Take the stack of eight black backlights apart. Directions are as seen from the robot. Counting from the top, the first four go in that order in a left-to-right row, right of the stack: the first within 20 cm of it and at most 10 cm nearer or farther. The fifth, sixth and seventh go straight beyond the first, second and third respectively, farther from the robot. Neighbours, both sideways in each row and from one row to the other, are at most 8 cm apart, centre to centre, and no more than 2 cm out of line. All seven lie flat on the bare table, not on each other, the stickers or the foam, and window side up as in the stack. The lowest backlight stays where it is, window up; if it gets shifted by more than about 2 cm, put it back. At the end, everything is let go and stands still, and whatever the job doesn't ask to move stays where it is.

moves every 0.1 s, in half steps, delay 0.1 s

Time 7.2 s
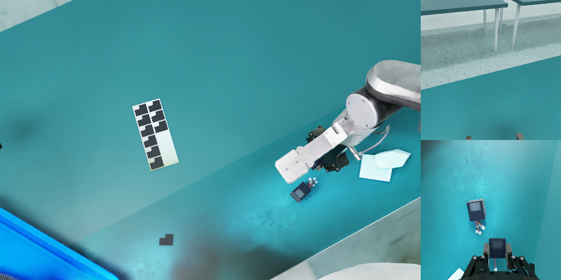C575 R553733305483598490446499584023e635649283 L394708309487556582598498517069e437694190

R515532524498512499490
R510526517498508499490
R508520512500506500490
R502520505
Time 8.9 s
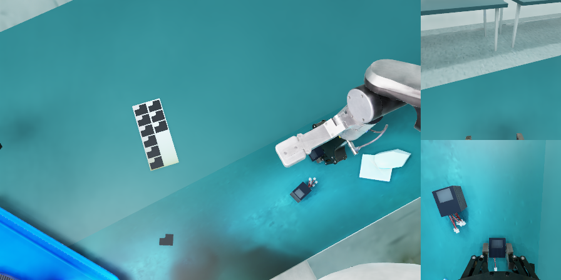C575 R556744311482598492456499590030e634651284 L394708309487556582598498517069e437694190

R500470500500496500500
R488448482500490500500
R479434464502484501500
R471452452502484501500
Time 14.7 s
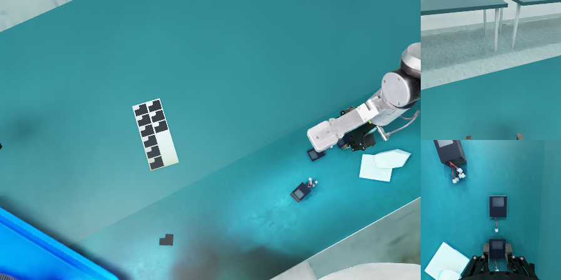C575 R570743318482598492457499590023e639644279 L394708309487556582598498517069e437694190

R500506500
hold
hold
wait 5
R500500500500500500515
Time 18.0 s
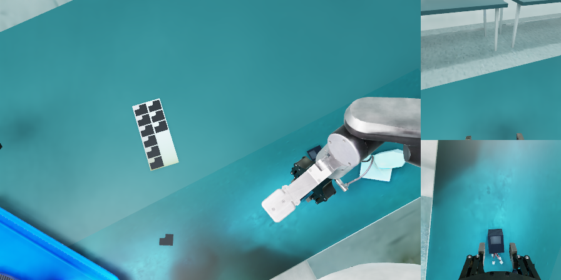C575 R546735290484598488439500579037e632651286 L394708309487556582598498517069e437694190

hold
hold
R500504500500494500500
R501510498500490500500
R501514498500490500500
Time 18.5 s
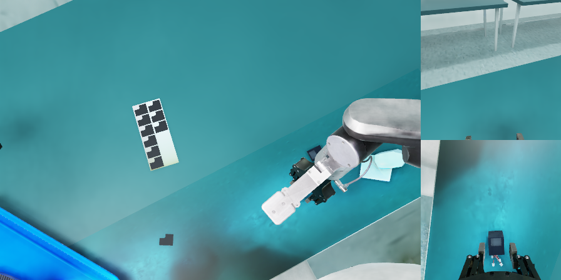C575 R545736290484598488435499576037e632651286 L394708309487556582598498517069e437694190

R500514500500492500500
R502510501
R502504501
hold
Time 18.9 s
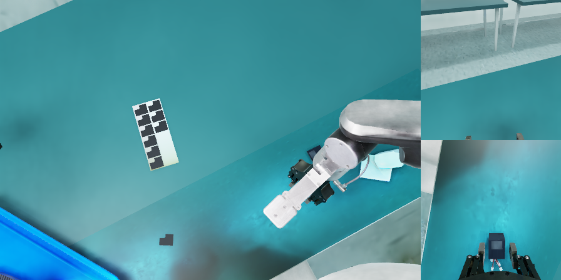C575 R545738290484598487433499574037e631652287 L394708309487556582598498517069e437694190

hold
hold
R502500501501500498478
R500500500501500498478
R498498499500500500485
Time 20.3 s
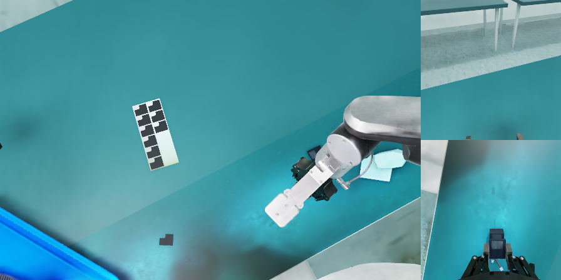C575 R546733290485598487433500574024e632650286 L394708309487556582598498517069e437694190

R557502554501516498490
R558504552501512498490
R556506551500512500490
R557506549500514500490
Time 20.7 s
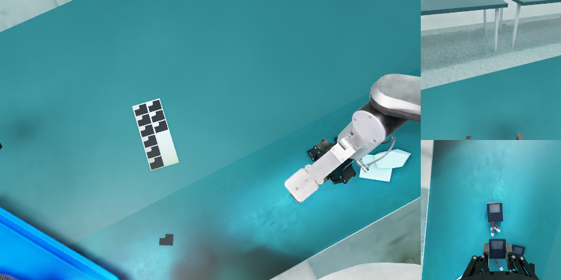C575 R558734301483598488440500580024e638644280 L394708309487556582598498517069e437694190

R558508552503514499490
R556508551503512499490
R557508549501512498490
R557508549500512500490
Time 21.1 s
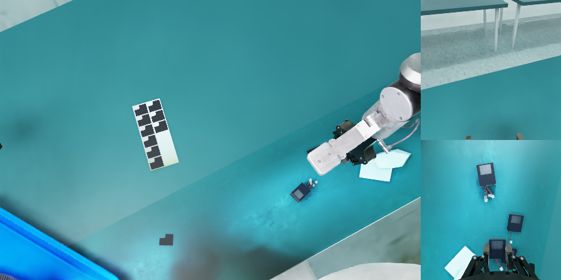C575 R569735310483598490447499585024e641641277 L394708309487556582598498517069e437694190

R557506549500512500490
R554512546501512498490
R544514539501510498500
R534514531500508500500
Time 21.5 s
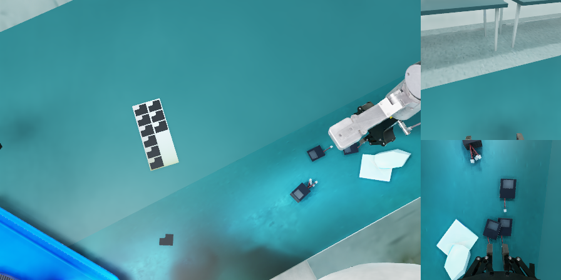C575 R578737319482598491452499588014e642640275 L394708309487556582598498517069e437694190

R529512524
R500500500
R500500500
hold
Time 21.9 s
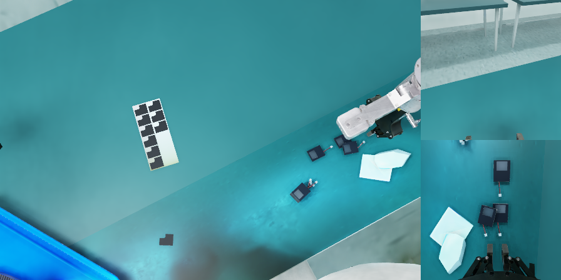C575 R581738322482598492455499589013e642640275 L394708309487556582598498517069e437694190

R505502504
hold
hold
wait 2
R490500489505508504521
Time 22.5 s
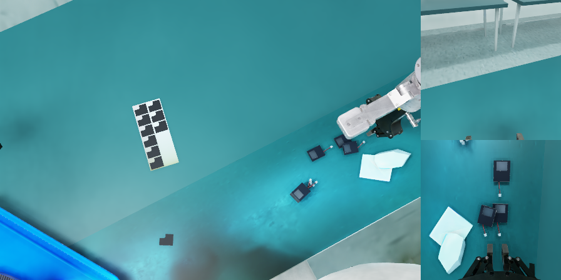C575 R582738322482598492455499589013e642640275 L394708309487556582598498517069e437694190

R478500475510518507521
R489500475505512502514
R491502476504510502500
R485504480506514505500
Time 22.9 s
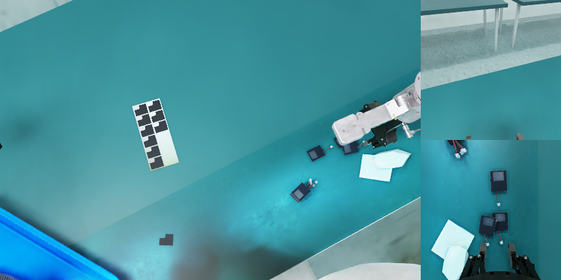C575 R578738320478598499463493593034e644637272 L394708309487556582598498517069e437694190

R485504474506512505500
R494502484504506502500
R495504487502506501500
R492506488504508502500
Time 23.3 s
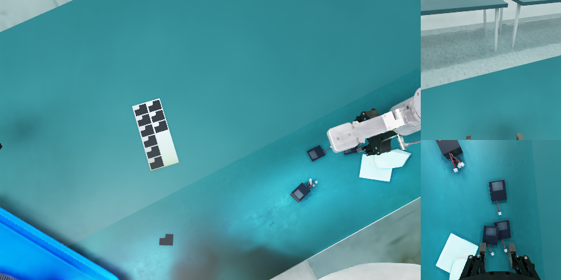C575 R576739317476597505471488595034e645636270 L394708309487556582598498517069e437694190

R492506483503508503500
R493506486503508503500
R493506486504508502500
R493506486
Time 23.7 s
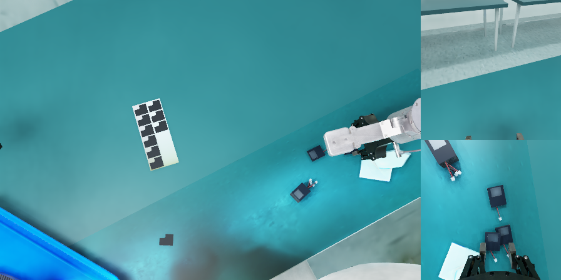C575 R574740315474596509477485596034e646635269 L394708309487556582598498517069e437694190

R498502490
hold
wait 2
R499504497
R500510500
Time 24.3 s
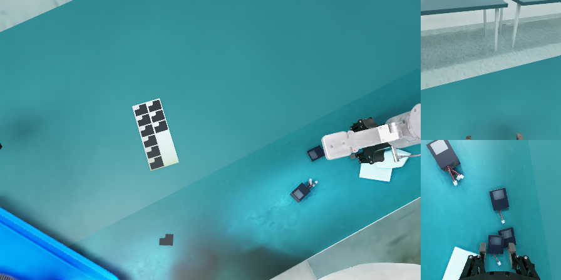C575 R573741314474596510478484596034e646635269 L394708309487556582598498517069e437694190

R500512500
R499512502
R499510502
R499510502
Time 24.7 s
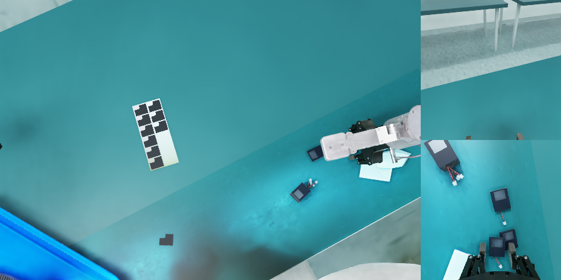C575 R573742314474596510478484596034e645635269 L394708309487556582598498517069e437694190

R499508502
R500504500
hold
hold
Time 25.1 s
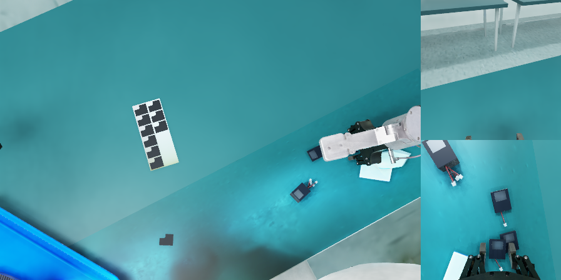C575 R573743314474596510478484596034e645636270 L394708309487556582598498517069e437694190

R502502501500502500481
R502502501500502500481
R502500501500500500487
R502500501500500500492
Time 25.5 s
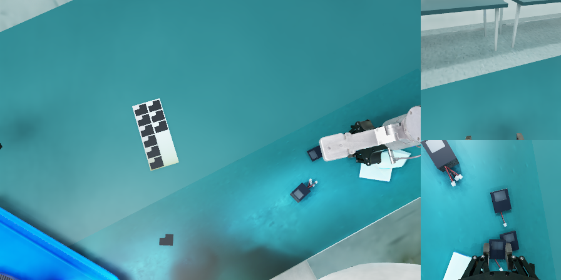C575 R573744314474596510478484596024e645636270 L394708309487556582598498517069e437694190

R502500501500500500492
R502500501500500500492
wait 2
R500490500495500498490
R500480500489500495490
R492468507484500493490
R491464509480500491490
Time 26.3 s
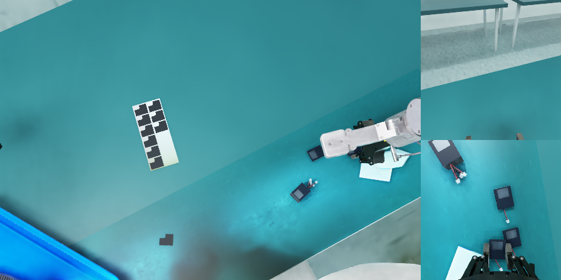C575 R574741312477597503478492597024e645636271 L394708309487556582598498517069e437694190

R490476513491500496490
R491490511
R497498503
R497498503
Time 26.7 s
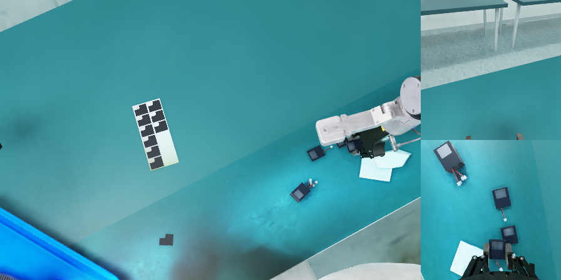C575 R574738314480598496478500598023e643638273 L394708309487556582598498517069e437694190

R497498503
R497498503
R497498503
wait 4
R521500521500488500490
R539500539500478500490
R531500534500488500490
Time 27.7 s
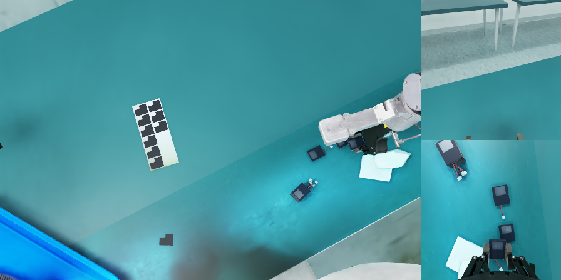C575 R576738316480598495472499596023e643639273 L394708309487556582598498517069e437694190

R523504526500490500490
R526508525500486500490
R526508525500488500490
R520506520500490500490
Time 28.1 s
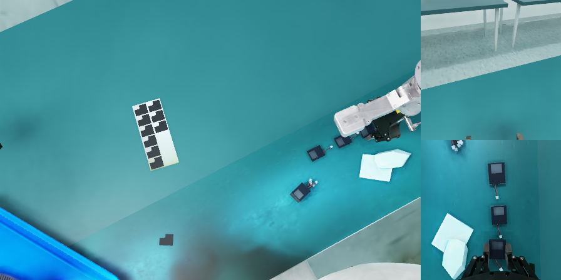C575 R582739323481598493461499592023e643639274 L394708309487556582598498517069e437694190

R511504509
R505508504500496500490
R502514501
R503518499498496499490
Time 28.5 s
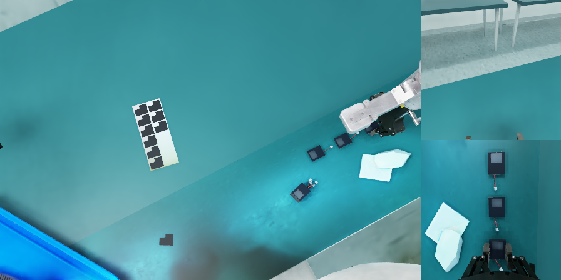C575 R583740325481598493458499591023e642640275 L394708309487556582598498517069e437694190

R503518497
R503518497
R503518497500496500490
R503514497
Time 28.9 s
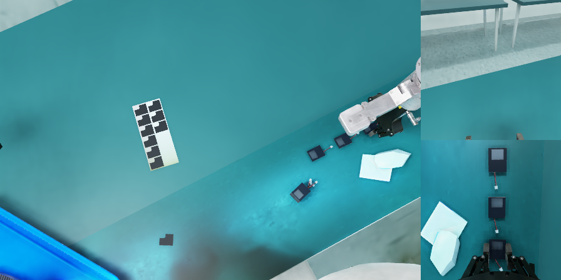C575 R584743325481598492456499590023e641641276 L394708309487556582598498517069e437694190

R503508497
R502504496
R502502496
R502502496
R502502496
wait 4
R500500500500500500515
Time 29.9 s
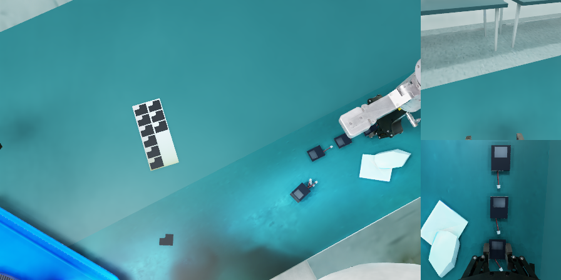C575 R584744325482598492455499589023e641642276 L394708309487556582598498517069e437694190

R500500500500500500515
R499484497500498500511
R497470497
R476466485500496500500
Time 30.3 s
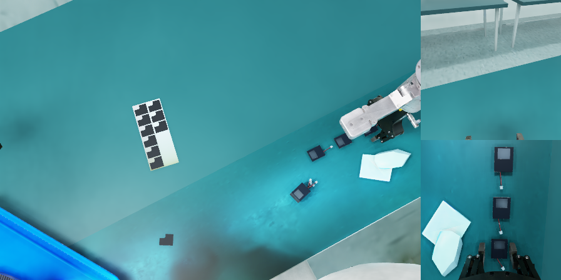C575 R584743324482598491455500589037e641641276 L394708309487556582598498517069e437694190

R456468467500492500500
R455474464502492501500
R456482465502494501500
R450488460500492500500
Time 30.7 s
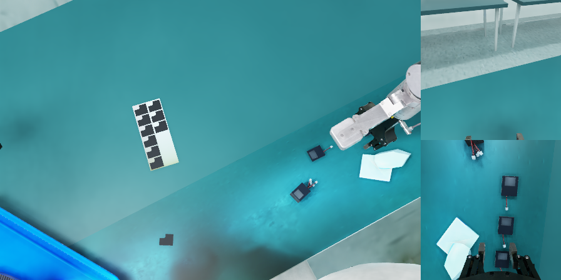C575 R577737317483598491451500587037e642640275 L394708309487556582598498517069e437694190

R443490455500490500500
R462494472
R462494472501496503500
R453494464502494501500
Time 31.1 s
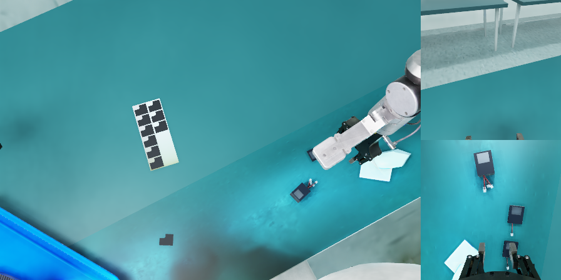C575 R568736310483598490447500585037e641641277 L394708309487556582598498517069e437694190

R442492452499490502500
R464494468499494502500
R465498471500496500500
R455500464500494500500
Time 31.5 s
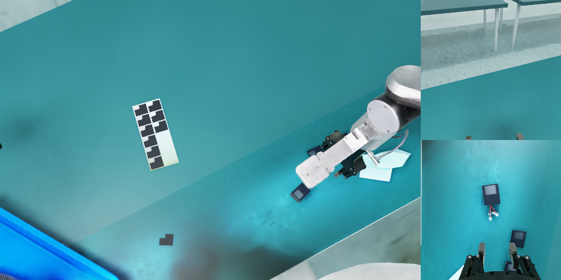C575 R560735302483598490444499583037e639643279 L394708309487556582598498517069e437694190

R449498457499492502500
R462498468500494500500
R470502474
R475504478500494500500
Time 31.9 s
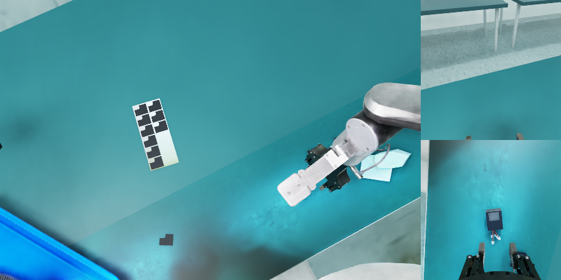C575 R552735296484598489441499581037e636647283 L394708309487556582598498517069e437694190

R478504481
R483502484
R486502487499496502500
R487502490
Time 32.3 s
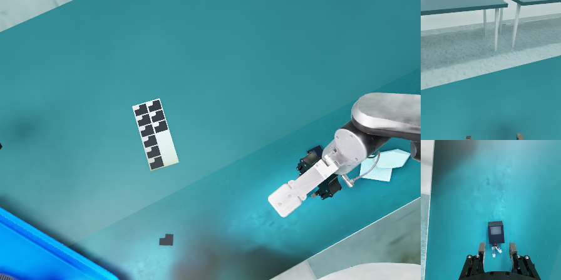C575 R548736292484598489439499579037e634649285 L394708309487556582598498517069e437694190

R488502488
R488504488
R487504490500498500500
R492502494
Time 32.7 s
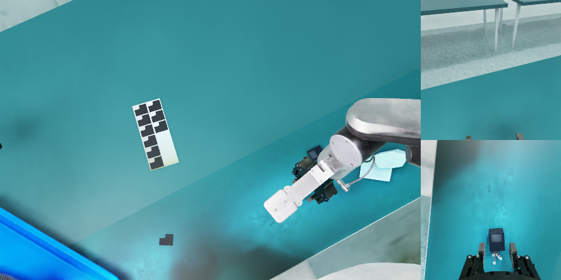C575 R546736290484598489438499579037e633650286 L394708309487556582598498517069e437694190

R497500497
hold
hold
R500506500498496499500
R500512500498492499500
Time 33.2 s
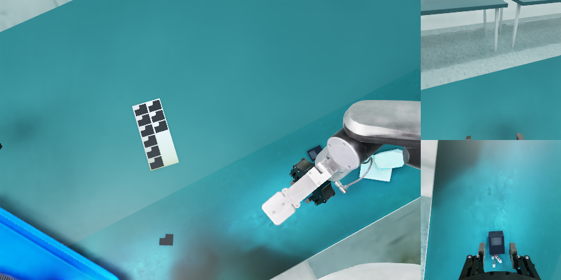C575 R546737290484598488437499578037e632651286 L394708309487556582598498517069e437694190

R499514502500490500500
R500514500500490500500
R502510501
R502504501
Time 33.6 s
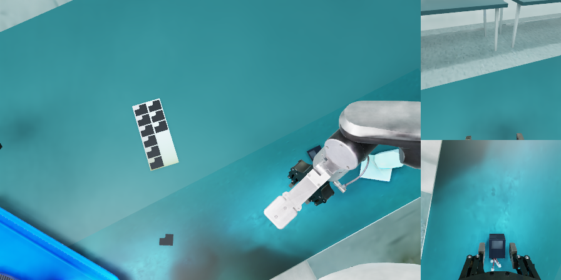C575 R546739290484598487432499573037e631652287 L394708309487556582598498517069e437694190

hold
hold
hold
R500500500501500498478
R500500500501500498478
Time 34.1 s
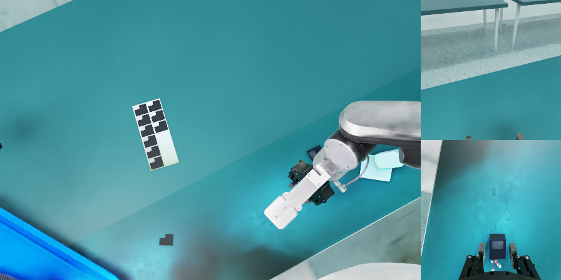C575 R546739290485598487432499573033e631652287 L394708309487556582598498517069e437694190

R498500499500500500485
R500498500500500500492
R500480500500500500492
R499462502500500500492
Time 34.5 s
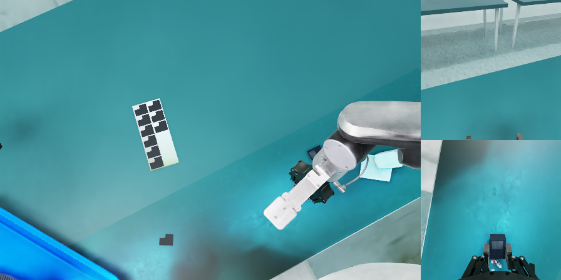C575 R546738289486598486432500573024e631652287 L394708309487556582598498517069e437694190

R498472504
R498490504
hold
hold
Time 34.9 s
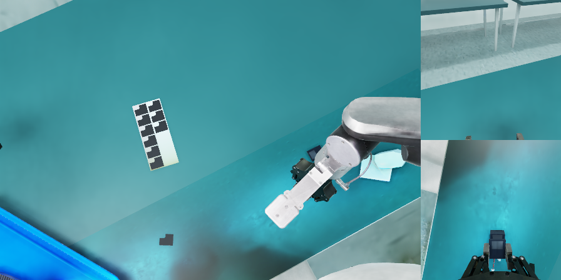C575 R546735289485598487432500573024e632650286 L394708309487556582598498517069e437694190

R522498519500506500490
R546498538500512500490
R560502551503514499490
R561504549503512499490
R562504547500510500490
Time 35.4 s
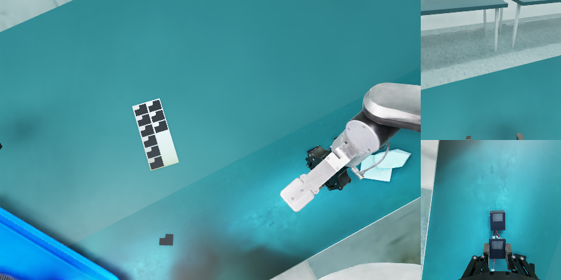C575 R554735296484598488436499577024e637646282 L394708309487556582598498517069e437694190

R544502535500508500490
R544504535501508498490
R550504540500508500490
R561506549501510498490
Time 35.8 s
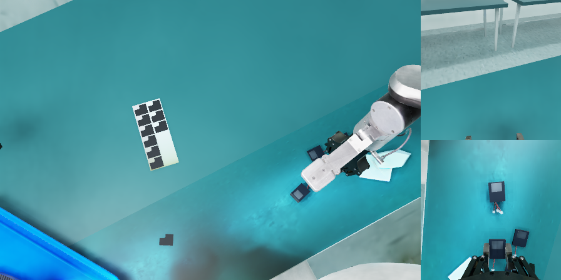C575 R564735304483598488440499580024e640642278 L394708309487556582598498517069e437694190

R544504535501508498490
R543504532500508500490
R552504541500508500490
R563504550501510498490
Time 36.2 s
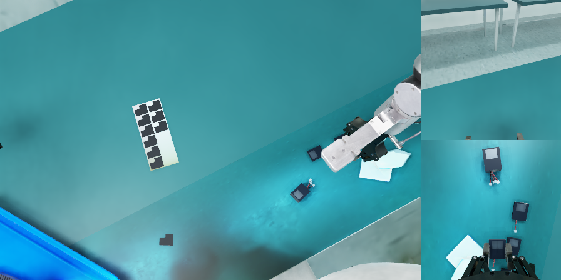C575 R573736311482598489444499583024e642640275 L394708309487556582598498517069e437694190

R543504532501506498490
R543504532501508498490
R550504540500508500490
R562504547500510500490
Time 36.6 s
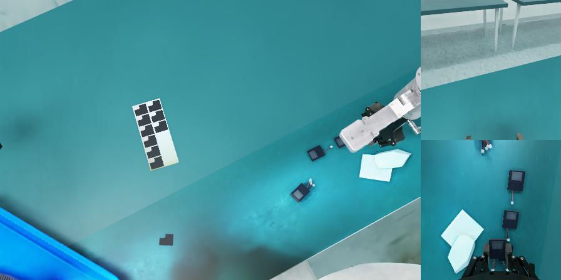C575 R582736319482598490449499586024e643638273 L394708309487556582598498517069e437694190

R543504532501508498490
R540508529501506498490
R540512529498506499490
R540512529498508499490
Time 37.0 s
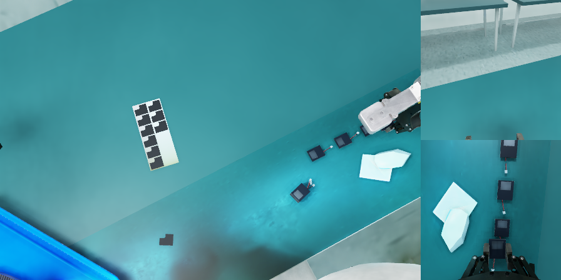C575 R592737326482598492453499588024e644638273 L394708309487556582598498517069e437694190

R530512520
R524510515500504500490
R516508509
R508512506
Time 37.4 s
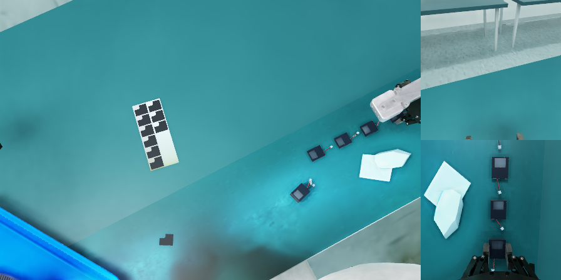C575 R597739331482598492456499590024e643639274 L394708309487556582598498517069e437694190

R504518502
R504518500498502499490
R506518501
R504518502
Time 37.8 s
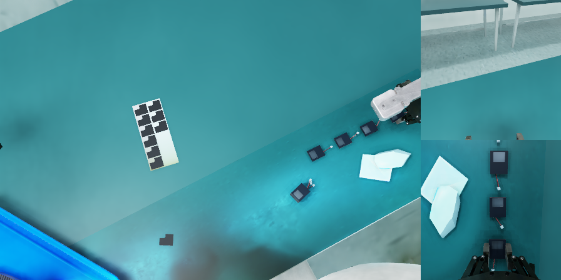C575 R598741331481598492457499590024e643640274 L394708309487556582598498517069e437694190

R504518502500502500490
R503512499
R503506499
hold
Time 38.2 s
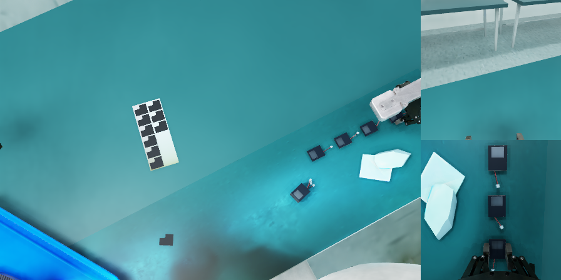C575 R599744332481598492458499591024e642640275 L394708309487556582598498517069e437694190

hold
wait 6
R501500498500500500515
R501500498500500500515
R498484499500500500511
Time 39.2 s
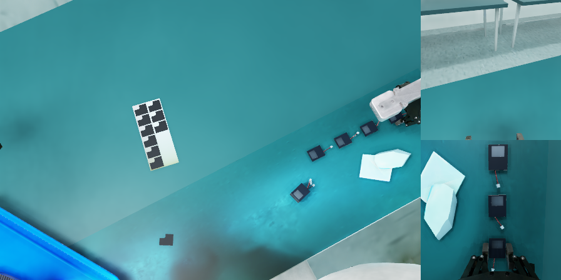C575 R599744332481598492458499591035e642640275 L394708309487556582598498517069e437694190

R496470498
R474466484502496501500
R453470468502492501500
R454476466500492500500
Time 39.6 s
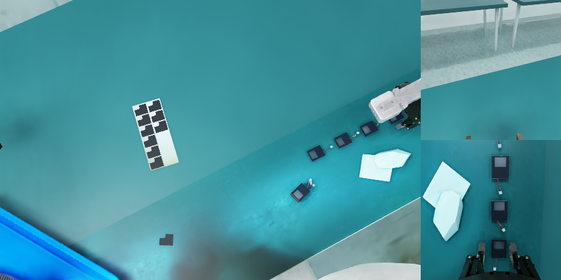C575 R596740329482598492456500590037e643639274 L394708309487556582598498517069e437694190

R454484466500494500500
R447490461503492499500
R448494464502492501500
R449494462500492500500
